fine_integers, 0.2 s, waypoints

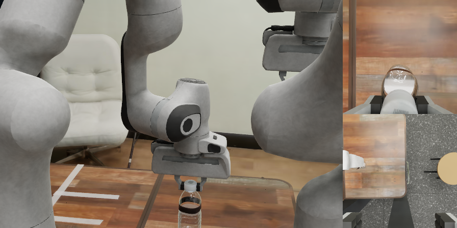R 323 -247 448, -4 1 -100, -2 -100 -1, 78. L 407 9 147, 0 0 -100, 0 -100 0, 32. Camera -571 -105 694, 93 16 -33, 17 -99 0
32340,-24750,44775,-31334,252,602,7793,40650,885,14705,-31388,-44,3,3224

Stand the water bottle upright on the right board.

32337,-24751,44772,-31334,253,604,7793,40247,949,14787,-31464,-47,123,5183
